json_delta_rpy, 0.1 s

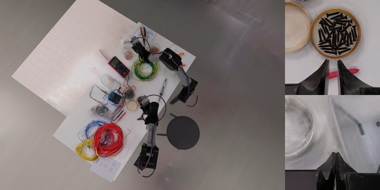R 572 -408 21, 80 -48 -37, -41 -88 26, 0. L 221 -1 67, 68 -31 -66, -43 -90 -2, 11. Camera 146 136 1351, 10 -15 -98, -83 -56 0

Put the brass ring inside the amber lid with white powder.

{"right": {"position": {"x": -1.2, "y": 2.0, "z": 0.5}, "rotation": {"roll": 1.0, "pitch": -0.1, "yaw": -0.2}}}
